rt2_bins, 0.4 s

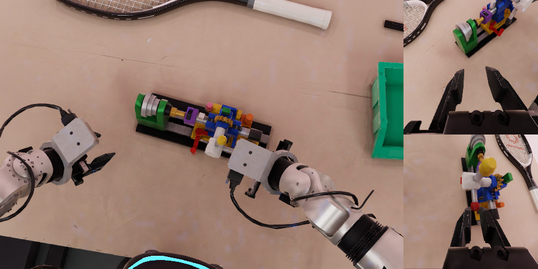R 297 -44 91, 34 61 -71, 94 -21 27, 14. L 259 194 101, 57 -48 -66, -67 -74 -5, 38. Camera 81 -19 936, 27 6 -96, 22 -98 0

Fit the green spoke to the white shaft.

0 128 128 128 128 128 128 255 123 158 114 120 124 162 133
